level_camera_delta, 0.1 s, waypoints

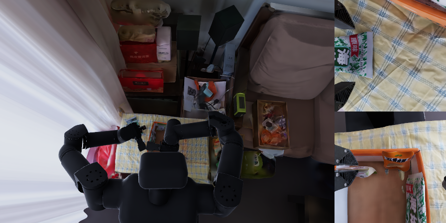R 11 1327 174, -2 99 -10, 17 10 98, 9. L -206 1404 346, -11 97 23, -90 0 -43, 93. Camera 1417, 0 94 33, 100 0 0

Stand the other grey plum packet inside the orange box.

R500502500491500502503 L502502498499501500492
